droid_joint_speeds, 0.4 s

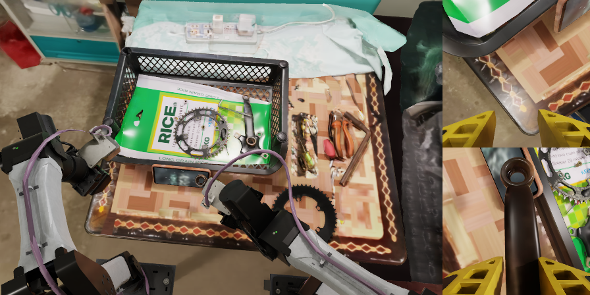R joints 53 69 40 -24 10 -21, 211 2 105, 49 37 -79, 85 -40 34, 27. L joints 32 79 66 -71 14 66, 228 325 140, 20 -15 -97, -58 -82 0, 35. Camera 27 19 868, 38 1 -92, 8 -100 2

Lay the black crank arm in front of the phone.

[0.28, 0.72, 0.26, 0.38, -0.19, -0.39, 0.88, 0.00, 0.00, 0.00, 0.00, 0.00, 0.00, 0.62]
